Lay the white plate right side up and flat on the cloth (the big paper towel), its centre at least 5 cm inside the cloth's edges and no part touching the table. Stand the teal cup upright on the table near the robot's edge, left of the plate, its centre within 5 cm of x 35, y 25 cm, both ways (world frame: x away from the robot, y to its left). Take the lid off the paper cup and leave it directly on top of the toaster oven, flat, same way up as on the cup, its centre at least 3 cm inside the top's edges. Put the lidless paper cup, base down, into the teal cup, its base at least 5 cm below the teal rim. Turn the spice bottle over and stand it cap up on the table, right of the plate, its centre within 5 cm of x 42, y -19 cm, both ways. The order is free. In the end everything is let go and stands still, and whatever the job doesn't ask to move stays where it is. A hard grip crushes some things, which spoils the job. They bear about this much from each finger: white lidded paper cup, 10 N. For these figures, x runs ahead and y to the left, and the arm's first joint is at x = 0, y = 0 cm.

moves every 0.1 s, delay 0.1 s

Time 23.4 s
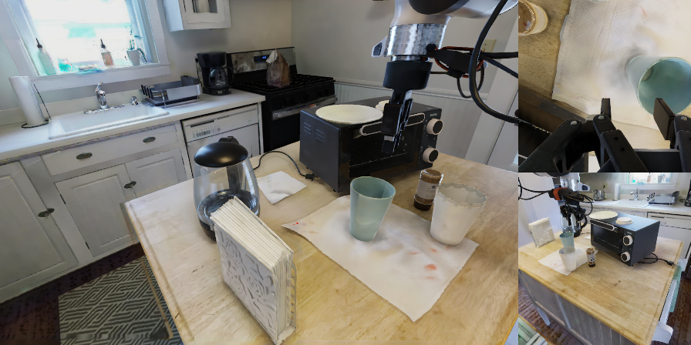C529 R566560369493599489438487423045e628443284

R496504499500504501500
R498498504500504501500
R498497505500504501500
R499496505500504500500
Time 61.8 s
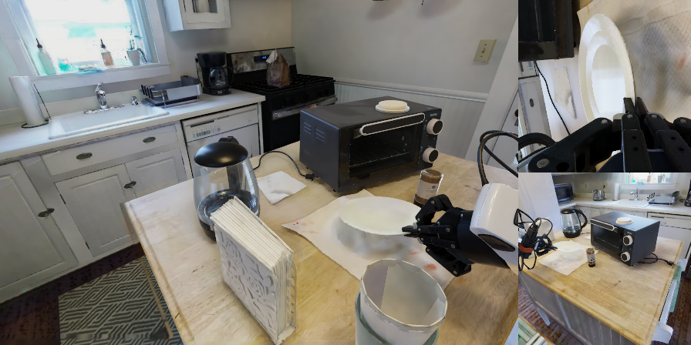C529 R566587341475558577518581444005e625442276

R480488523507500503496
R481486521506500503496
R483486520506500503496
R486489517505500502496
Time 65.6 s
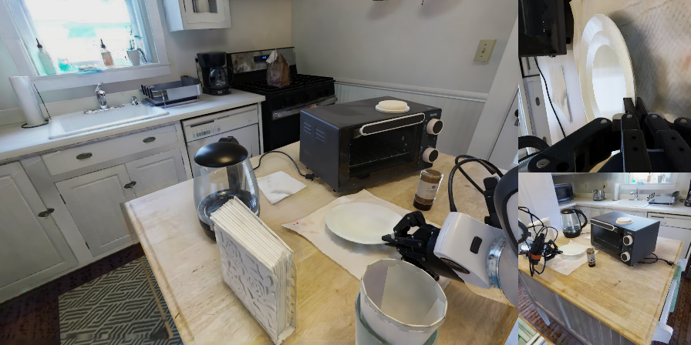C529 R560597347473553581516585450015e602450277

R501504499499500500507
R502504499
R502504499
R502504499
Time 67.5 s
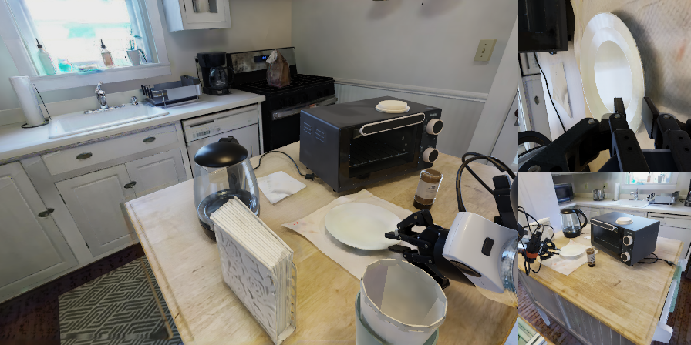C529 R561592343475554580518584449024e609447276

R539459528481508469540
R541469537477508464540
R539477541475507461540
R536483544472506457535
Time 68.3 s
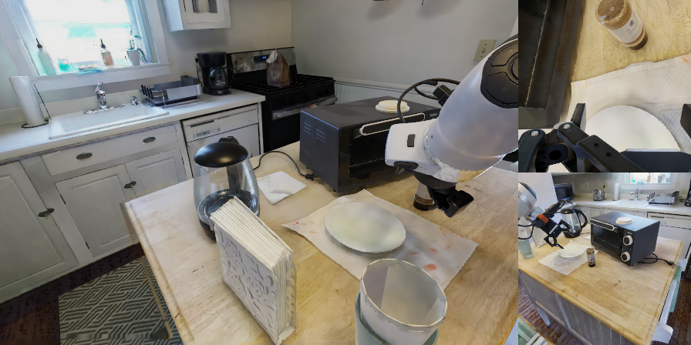C529 R580576363528576558544544422089e628442279

R527498540473506461500e427524521
R516502532479504470500
R506507518487502481500
R501508505492501488500
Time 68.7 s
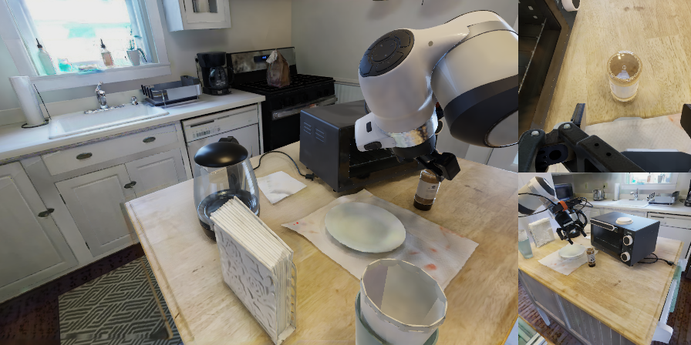C529 R589573376557573538547509412089e615446284

R500505497495500493500
R499501494495500496500
R499499492496500498500
R499498492496501499500
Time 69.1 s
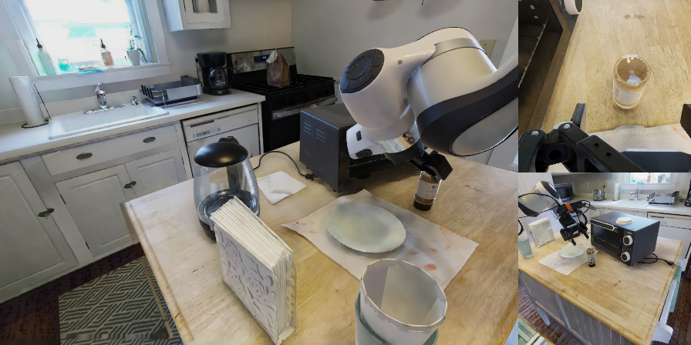C529 R589575378562570536548503412089e608449286

R499498493497501499500
R499499494
R499499496
R500500498
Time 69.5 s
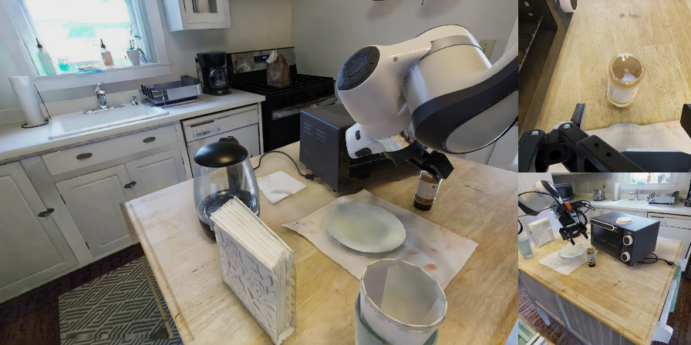C529 R589574376563570533547500412089e608449286

hold
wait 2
R506508503
R511516506
R518528510
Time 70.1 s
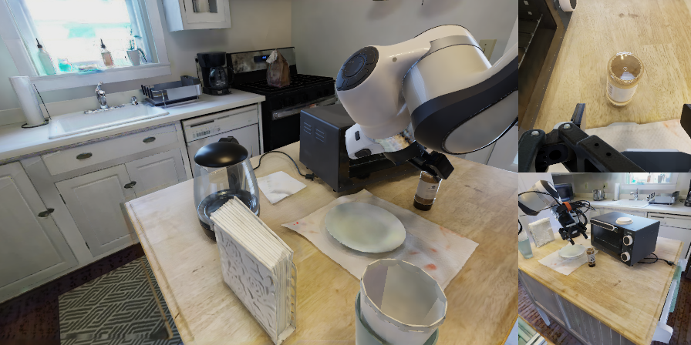C529 R589575376563570533547500412089e607450286

R523539514
R526543516500499501480
R526542517501499501480
R524536517502498501482
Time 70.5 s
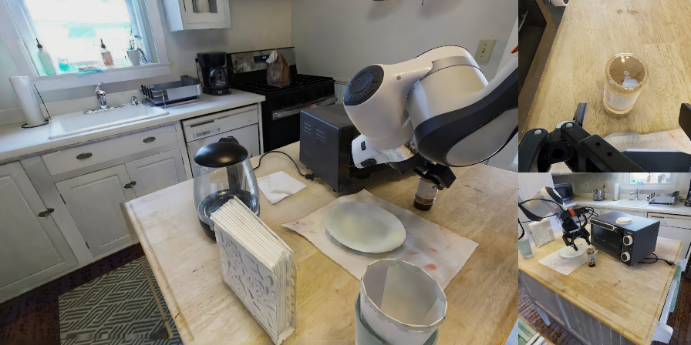C529 R595583378564571531546498411081e604452289

R521531516502498501493
R518526513503499501500
R515522511503499502500
R510516508503499502500
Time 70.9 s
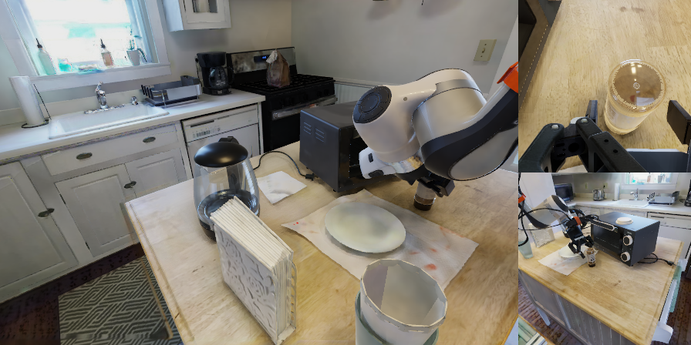C529 R601591382564570531546497411068e600456292

R506512505503499502500
R503508504503499502500
R501506503503499502500
R501506503503499502500
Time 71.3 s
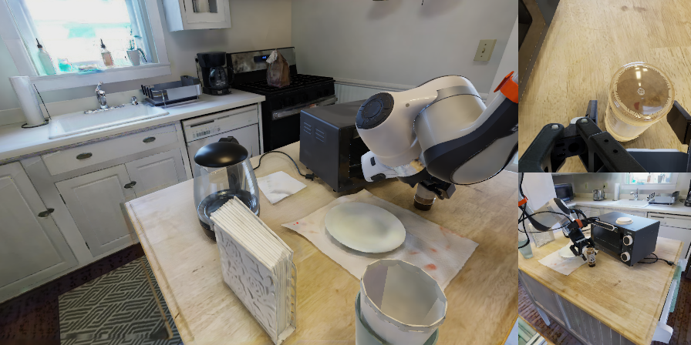C529 R603593383564570531546497411068e599457294

R501506503503499502500
R503505502
R503504500
R502502500
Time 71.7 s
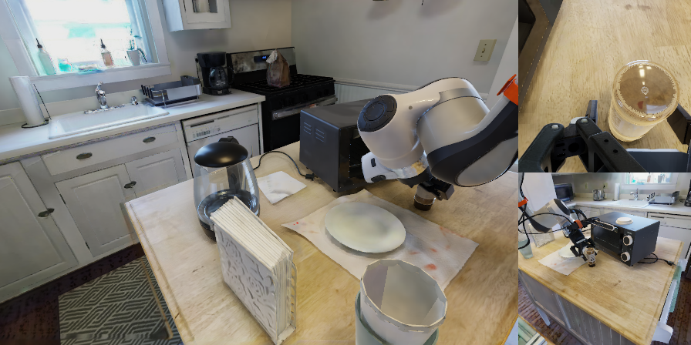C529 R603594384563570533547500412068e599457294

hold
hold
hold
R500499500499500500460
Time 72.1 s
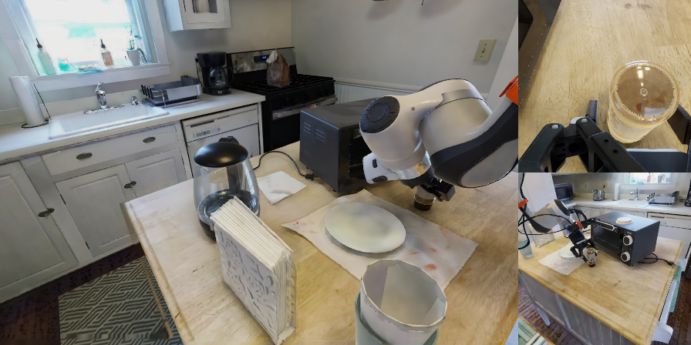C529 R603594384563570534547500412068e599457294

R500499500499500500460
R500499500499500500460
R500499500499500500460
R500499500499500500460
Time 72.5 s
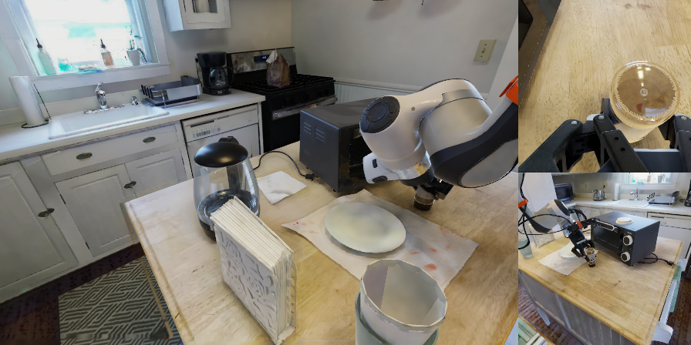C529 R603594384563570534547500412043e599457294

R500499500499500500460
R500499500499500500460
R500488500499500500460
R500478500
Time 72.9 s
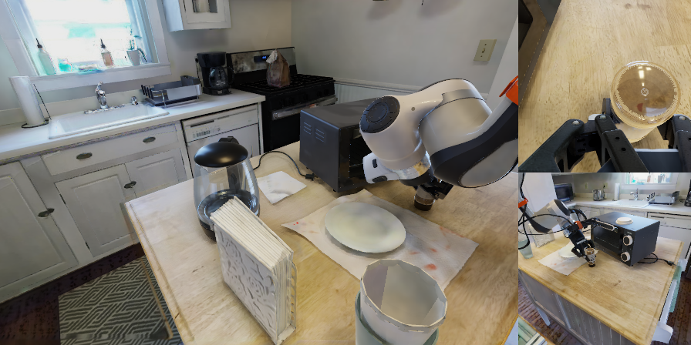C529 R603594384563570534547500412043e600456294

R503471498495501511490
R507467496491503521490
R512475491487505532490
R515483487484505538490
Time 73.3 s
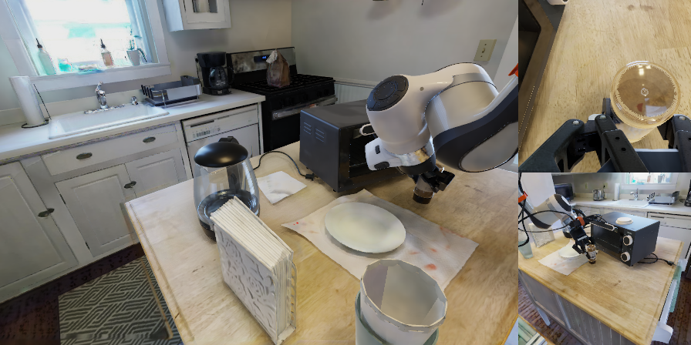C529 R603589386556578530546502411043e606453293

R516491484483505541490
R513497482484505542490
R508500483485504538490
R502501485490502529490
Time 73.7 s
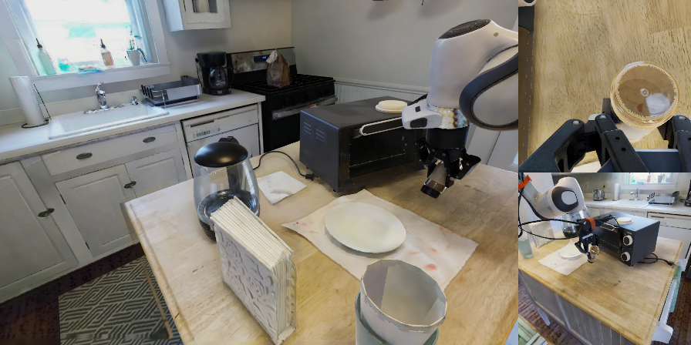C529 R611587384516598510536504407043e624447293

R499501487490501530490
R498502488489502533490
R501503488487503538490
R505502490485503541490
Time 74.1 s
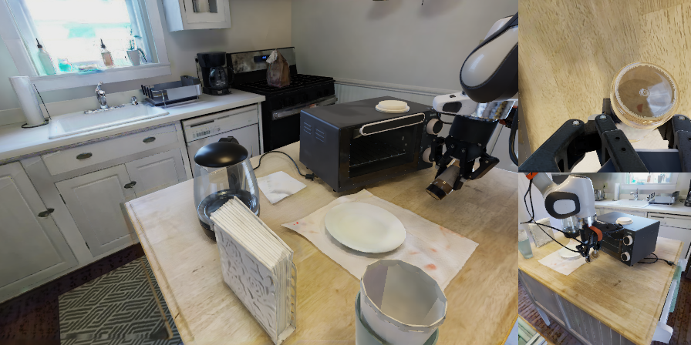C529 R613589380484599499530504405043e630446294

R506500496485503542490
R504504501486503540490
R501510504486503539490
R497522506489501529490
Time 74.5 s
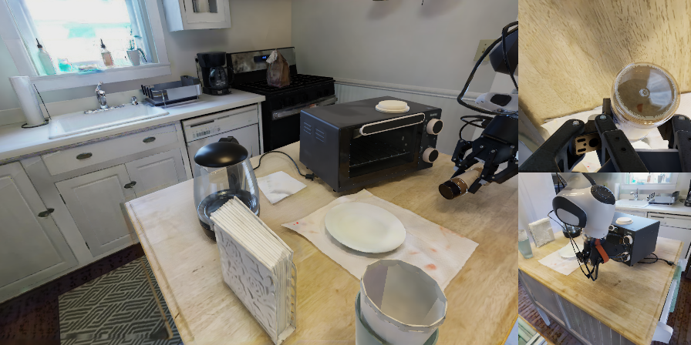C529 R617587376444582488523502403043e635449301

R495532507493500519490
R491535507496499510490e498529544
R486531506497498505490e498524533
R485524505498497504490
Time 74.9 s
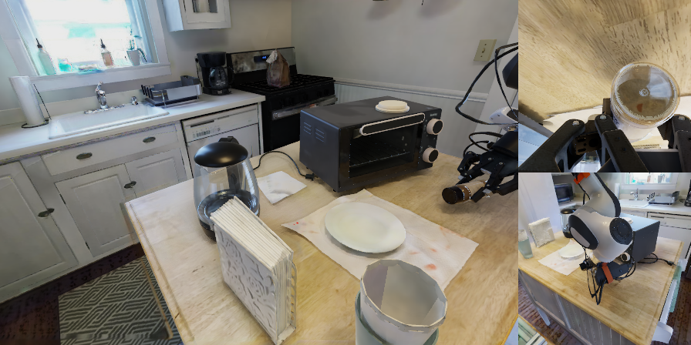C529 R620595376433573486521500402043e636455312

R488518506499498503490
R491512507
R493508506
R493505505
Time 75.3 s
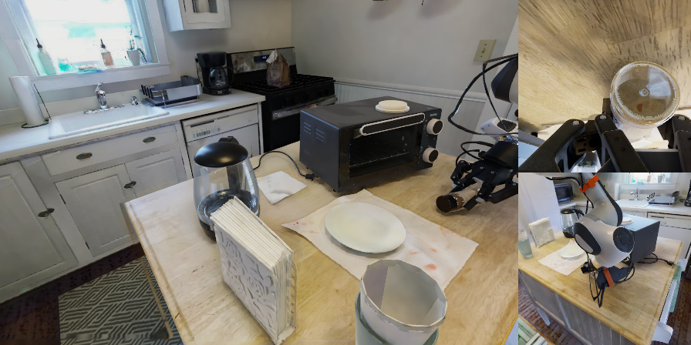C529 R618600377433572483523499403043e636459317

R493503504
R493502504
R494502503
R495502501
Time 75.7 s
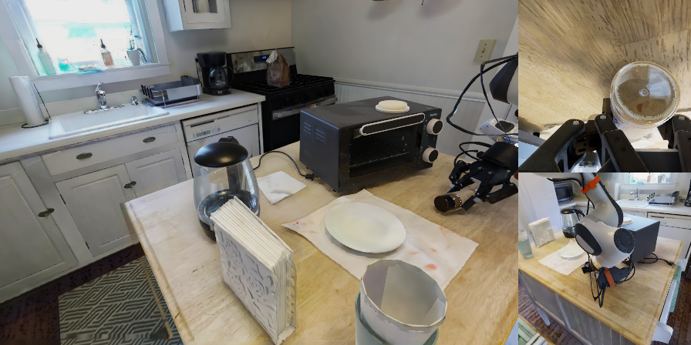C529 R617600378432572484523500403043e636459317

R497501500
hold
hold
hold
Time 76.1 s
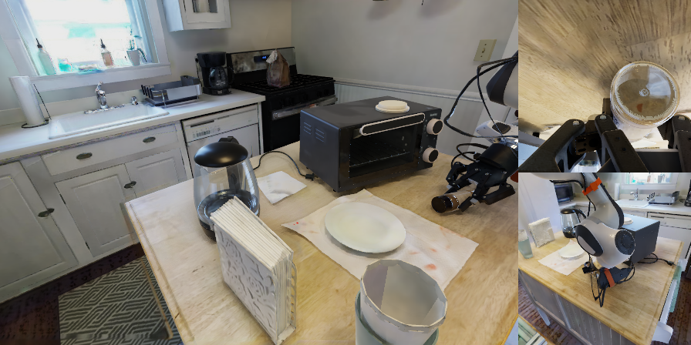C529 R616601378432571483523499403043e636460318

R500499500500500500538
R500499500500500500538
R500499499500500500538
R500499499500500500529
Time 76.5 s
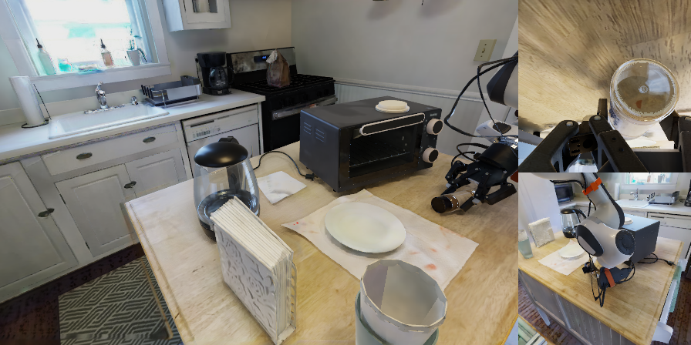C529 R616601378431571483523499403056e636460318

R501499499502500492520
R501499499504500484511
R502497499507500473500e488474464
R500493494508500464500e483467452
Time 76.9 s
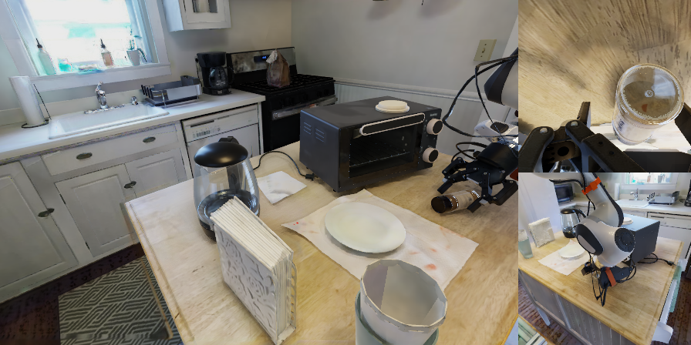C529 R618603380439578486523500403080e633458316

R499487491510501459500
R498483489511501458500
R499484488512501458500
R503487489513502459500
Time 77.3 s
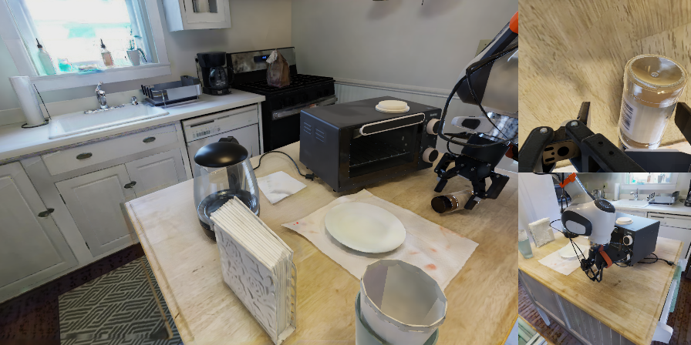C529 R617601381478597491525497403080e626453306

R505491491514502460500
R505495493513502463500
R502496496511502473500
R501498499512502472500
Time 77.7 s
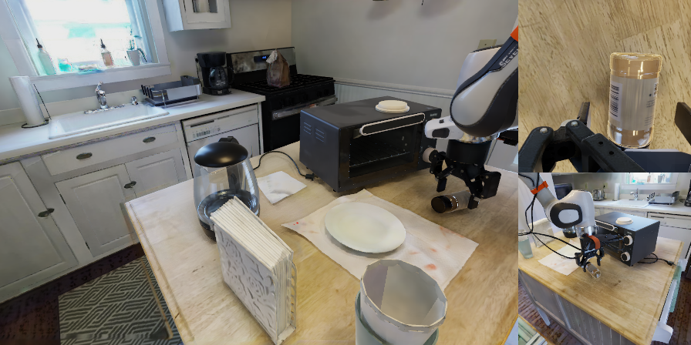C529 R618599378517598500525496403080e617451298

R504501503513501468500
R506503503514501463500
R503504506514501460500
R501502511514500464500e425542484
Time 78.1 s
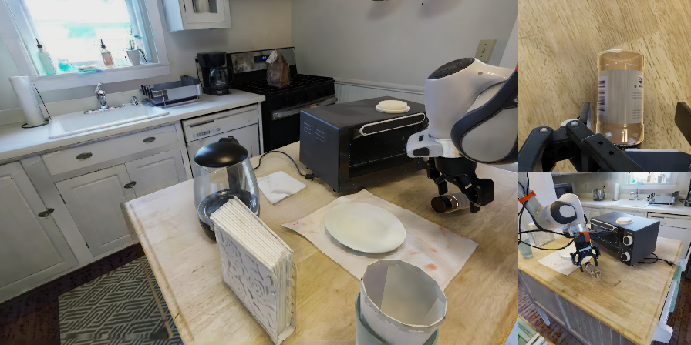C529 R619600375543590506523496403080e606454294

R502500516513499468500e435542487
R503498518510499478500
R503496516508500488500
R502495513506500494500
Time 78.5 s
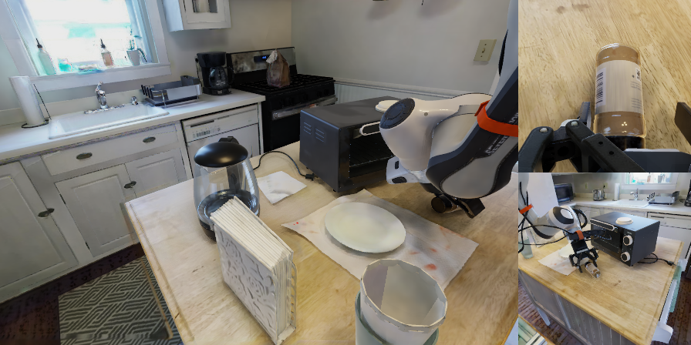C529 R619602376567573513523497403080e588464291

R500494510505500497500
R498493507504500499500
R498493507504500499500
R498494505
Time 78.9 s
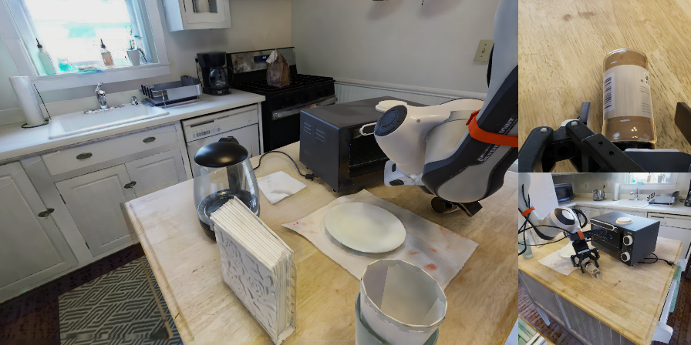C529 R620601378569571515523499403080e586466291

R498496502
R498498499
R498499498
R499499498
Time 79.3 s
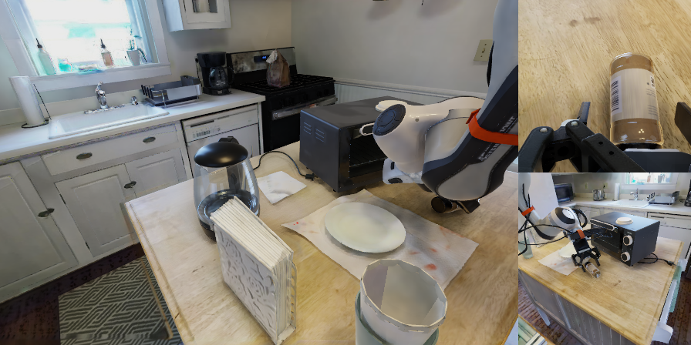C529 R620600379569570516523500403080e586466291

R500499498
R500499498
R501500498
R500500498
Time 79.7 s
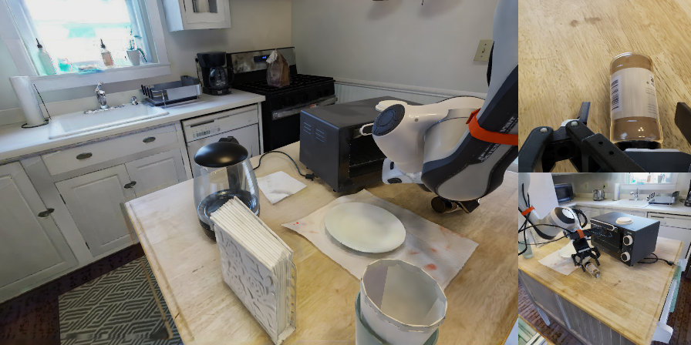C529 R619600379570570517523500403080e586466290

R500500498
R500500498
R500500498
R500500498499500501460
R500500498499500501460
R500500498499500501460
R501500498499500501460
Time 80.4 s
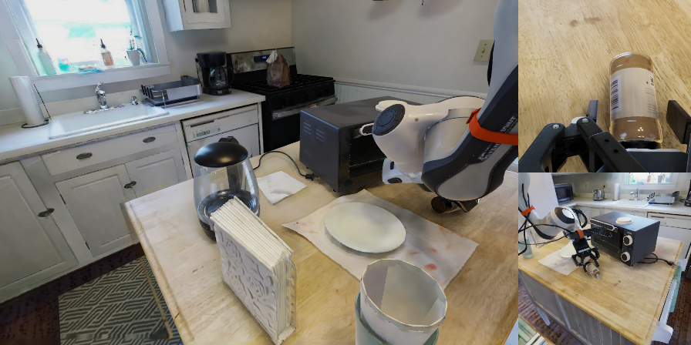C529 R619600379569570516523500403062e586465290

R501500499499500500460
R500500500499500500460
R500500500499499500460
R500501501500499500460
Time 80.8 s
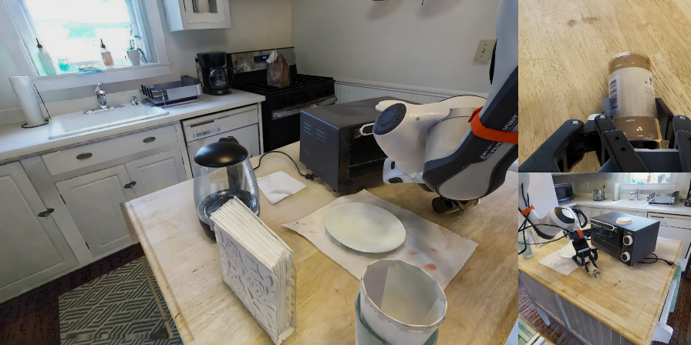C529 R619600379569570516522500403044e586465290

R500501501500499500460
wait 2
R500490501
R500480501499500501490
R498472499496500513490
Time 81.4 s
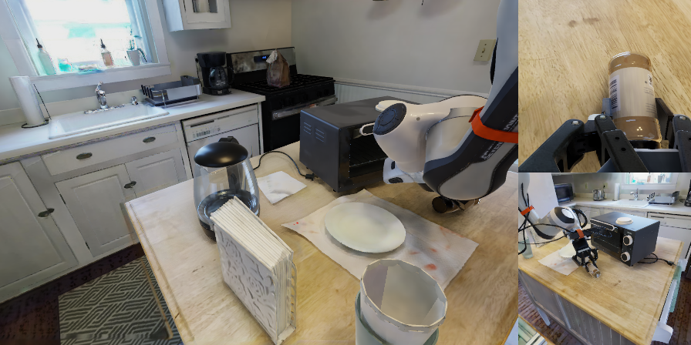C529 R620599379569570517523500403044e589463290

R496468496493500525490
R494471493491501536490
R492476490489501544490
R490481488488502548490
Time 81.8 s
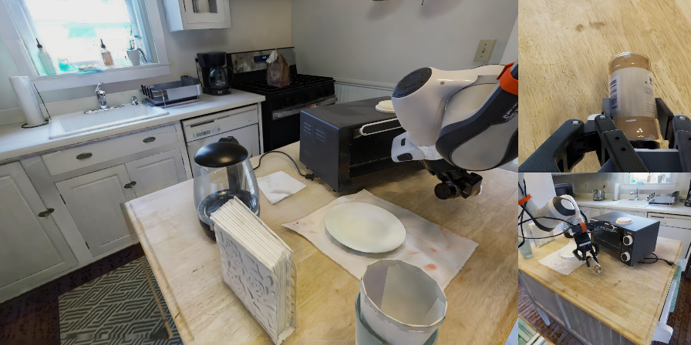C529 R620591380551585511524499403044e604453290

R488482490489501549490
R486485492490501548490
R484487495491500546490
R486492498492500545490
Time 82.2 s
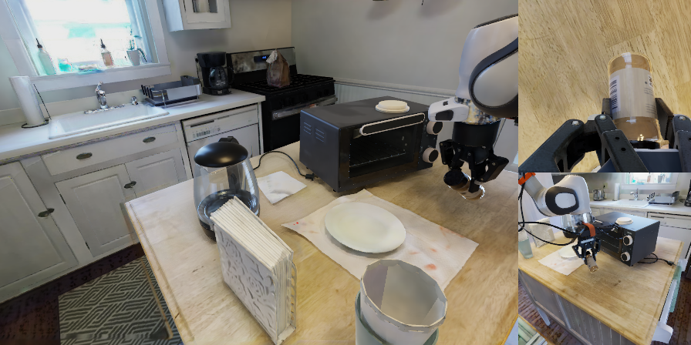C529 R618586377504600498522497402044e627445290

R488497500492500543490
R490500502492500542490
R492501508492500541490
R495506513492500538490
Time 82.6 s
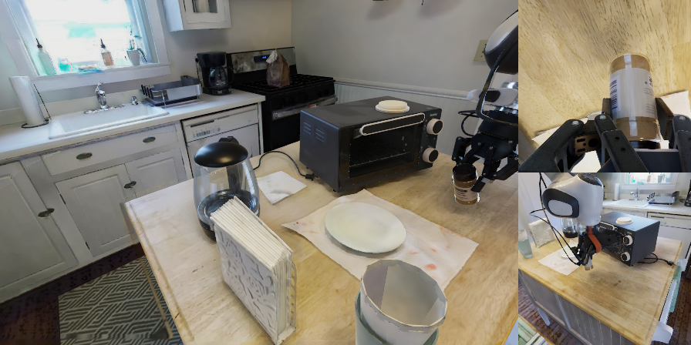C529 R615584373458590489522499403044e633445293

R497513516492500535490
R498525517494500523490
R499534516496499513490e484533556
R496537514498499504490e486528544
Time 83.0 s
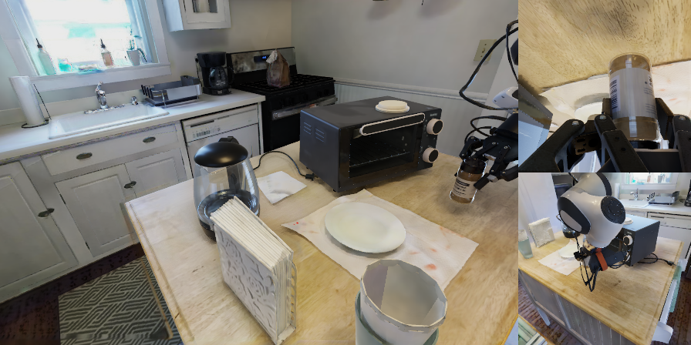C529 R616583374433573485522501402044e632449302

R494533512
R494524512
R497517512
R499513511
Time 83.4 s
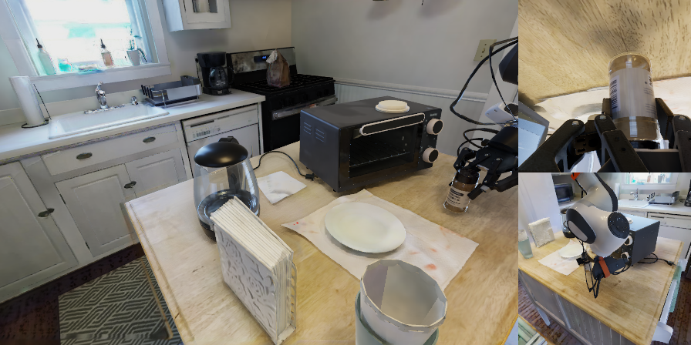C529 R615590374432571483524500403044e630454309

R500511511
R500511510
R501511508
R500510505
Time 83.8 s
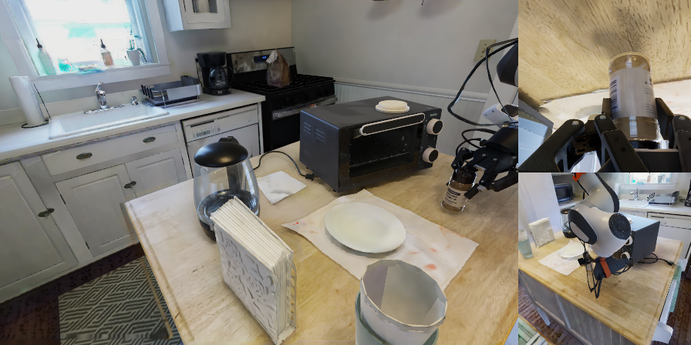C529 R615591376432571484523500403044e629455311

R500506502
R499502501
hold
R500497499
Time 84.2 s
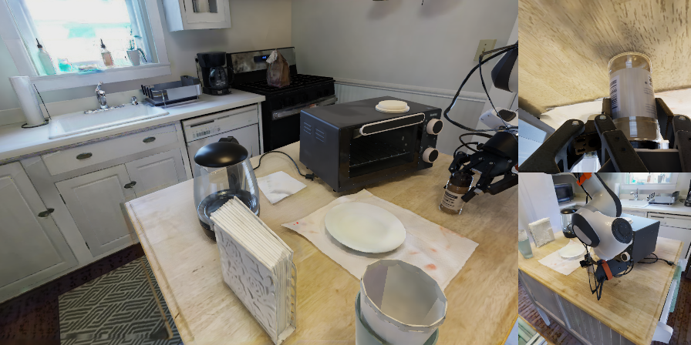C529 R615593377432571484523500403044e628457313

R500497499
R500498498
R500498498
R500498498
R500498498
R500498498
R500498498
R500498498500500500540
R500497498500500500540
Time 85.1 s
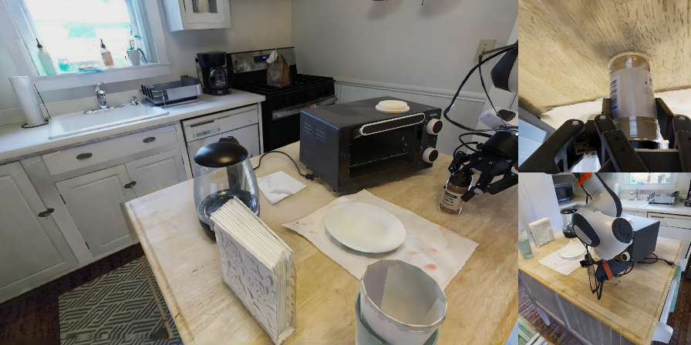C529 R615593377432571484523500403044e628457313

R500497498500500500540
R500497498500500500537
R508491500499500500528
R516485501499500500519
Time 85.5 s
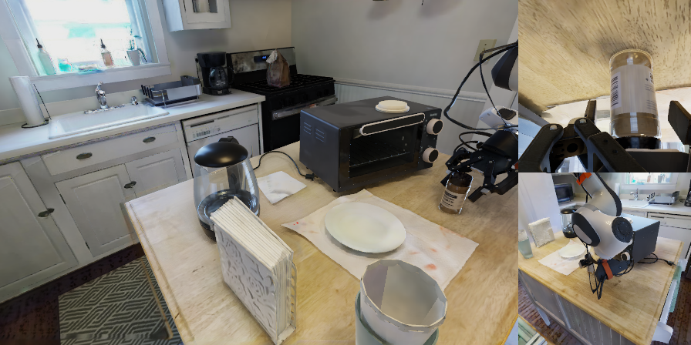C529 R615592377431571484523500403075e629456313

R525474503499500500509e519490489
R530466506e523487485
R529453508
R525444509
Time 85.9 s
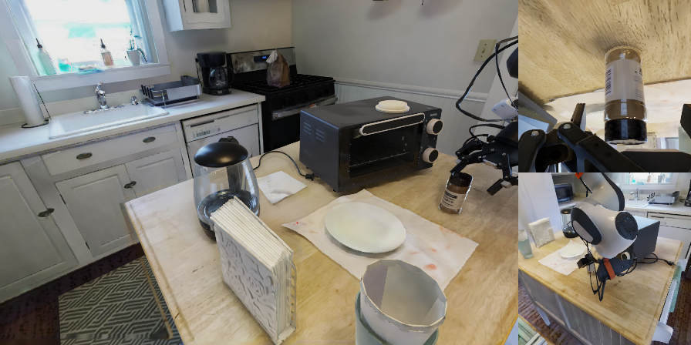C529 R622584378431570485523501403089e634453309

R518448508
R513456507
R508474504498500498500
R504489502497500497500
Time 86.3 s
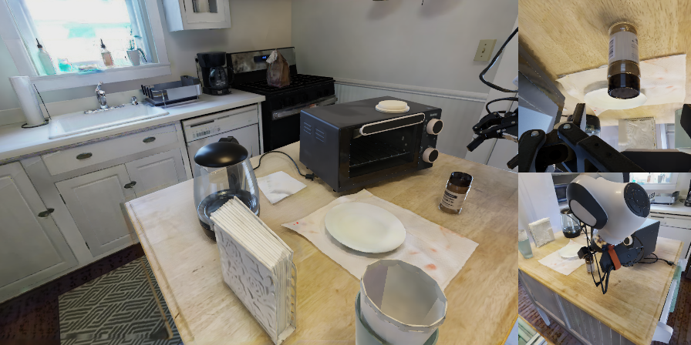C529 R627571380430570486522503403089e639449302

R503499501496499497500
R502504500496499497500
R502505501496499497500
R503505502497500497500
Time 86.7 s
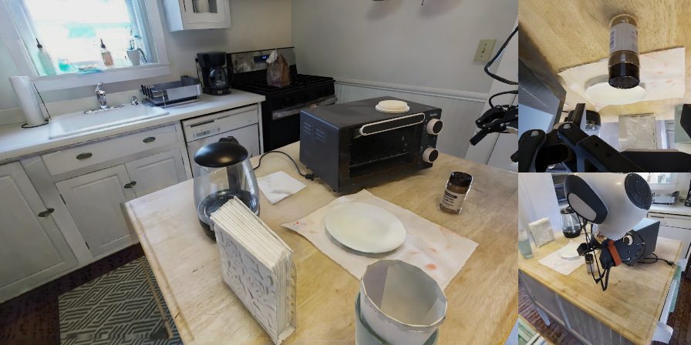C529 R627568379429569486522503403089e640448300

R502504502497500497500
R501504503498499498500
R501504504
R500503503
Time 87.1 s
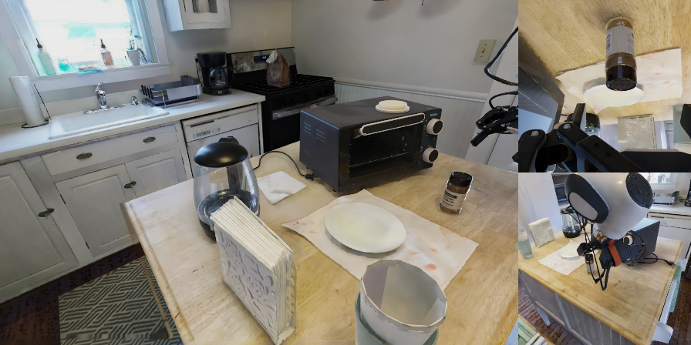C529 R628569379431570484522500403089e639448301

R500503502
hold
hold
hold
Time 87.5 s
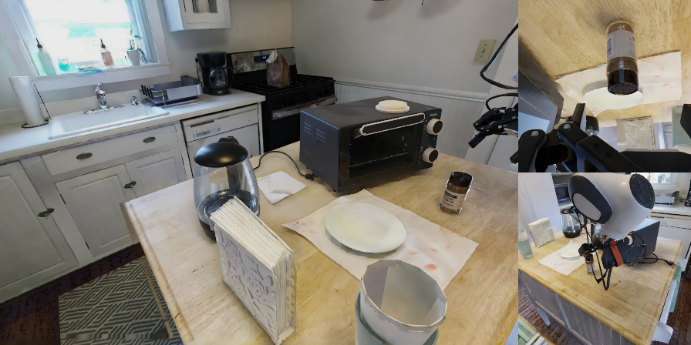C529 R628570380432571483523499403089e639449302

R500498500
R500498500
R500498499
hold
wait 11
